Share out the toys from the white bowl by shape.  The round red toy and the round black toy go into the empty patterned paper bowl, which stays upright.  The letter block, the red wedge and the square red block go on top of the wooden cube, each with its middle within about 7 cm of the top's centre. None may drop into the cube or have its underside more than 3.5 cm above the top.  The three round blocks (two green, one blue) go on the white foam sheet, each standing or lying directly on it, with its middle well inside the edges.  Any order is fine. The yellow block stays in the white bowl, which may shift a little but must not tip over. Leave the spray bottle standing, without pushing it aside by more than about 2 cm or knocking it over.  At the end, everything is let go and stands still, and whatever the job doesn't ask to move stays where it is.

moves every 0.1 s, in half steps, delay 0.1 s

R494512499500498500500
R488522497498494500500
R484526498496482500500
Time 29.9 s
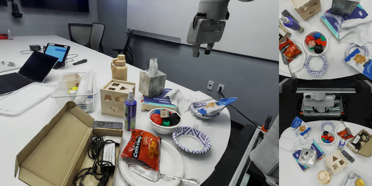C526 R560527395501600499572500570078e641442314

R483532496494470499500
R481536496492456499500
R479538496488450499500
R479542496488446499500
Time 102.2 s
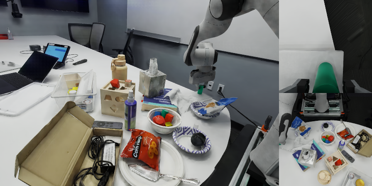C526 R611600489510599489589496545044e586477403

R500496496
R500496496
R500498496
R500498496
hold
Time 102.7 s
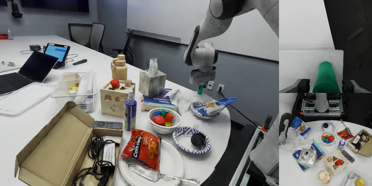C526 R611600488509599489590497544043e586477402

hold
hold
hold
hold
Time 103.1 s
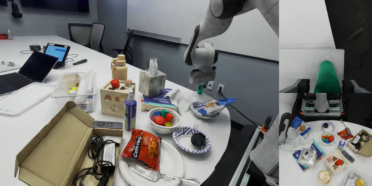C526 R611599488509599489590497544043e586475402

hold
R498482500
R494462501
R478434482
R461410462
R453416447498484502500
R452430437499470506500
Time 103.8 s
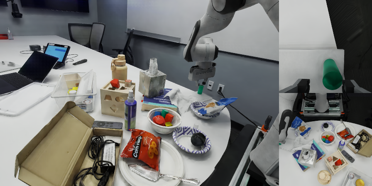C526 R608592487509599490589496545043e586471398

R460450436501456510500
R471466439503448512500
R471474441505444511500
R469478439505442511500
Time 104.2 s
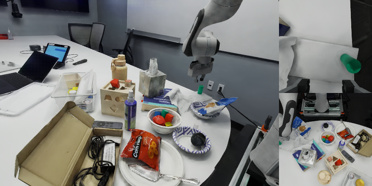C526 R600584479506599492580500560043e587461390

R458476432507440511524
R451474427507440511524
R463478446507456509514
R463480442507456509500
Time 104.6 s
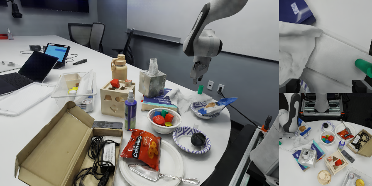C526 R593582469502600496561502579069e590454384

R461482440507454509500
R470486453505460507500
R463486446507460507500
R457486443507456507500
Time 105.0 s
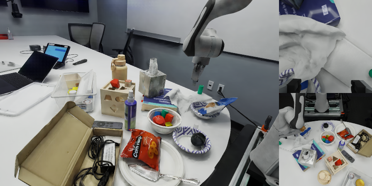C526 R587581460498600497545503589067e593449378

R464486450507460507500
R457488443507460507500
R455488439509458507500
R457490443509460507500
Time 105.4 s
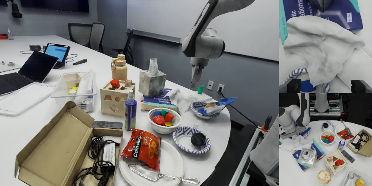C526 R580580451495600498528503596067e596446373

R453492439509460507500
R448494436511462507500
R444496434513462507500
R458496453511472507500
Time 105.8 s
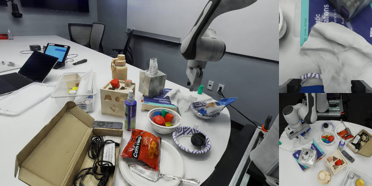C526 R573580441492600500509500600067e597443369

R458498451509472507500
R456498449509472507500
R447500442511468507500
R454498451509474507500
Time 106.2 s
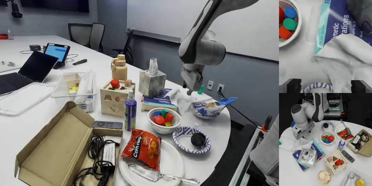C526 R566581432490599503495497600067e597442366

R452500447511474505500
R449502446511472507500
R445504440511468507500
R452502451509474505500
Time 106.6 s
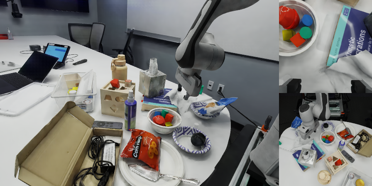C526 R558582423487599505482493598067e595442363

R452504451509474505500
R450504450509474505500
R443506442511470505500
R452508455509474505500
